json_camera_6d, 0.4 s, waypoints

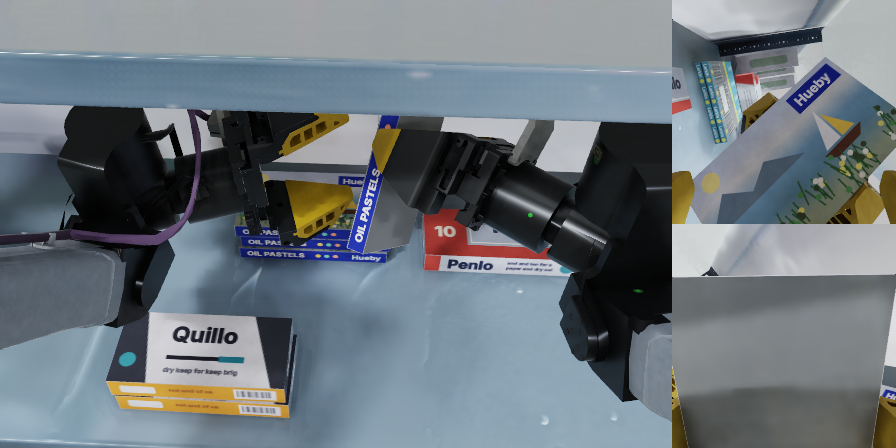R 63 -66 573, -76 -48 43, 52 -6 85, 84. L 0 -57 593, 97 -22 9, -6 -59 -81, 92. Camera 558, 0 -70 -72
{"right": {"position": [0.063, -0.066, 0.573], "rotation": [0.384, -0.874, -0.298, 0.520, -0.062, 0.852], "gripper": 0.084}, "left": {"position": [0.000, -0.057, 0.593], "rotation": [-0.233, -0.777, 0.585, -0.057, -0.590, -0.806], "gripper": 0.092}}

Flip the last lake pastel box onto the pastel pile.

{"right": {"position": [0.076, -0.067, 0.570], "rotation": [0.597, -0.802, 0.018, 0.362, 0.289, 0.886], "gripper": 0.044}, "left": {"position": [0.020, -0.066, 0.573], "rotation": [-0.152, -0.821, 0.550, -0.124, -0.537, -0.835], "gripper": 0.093}}
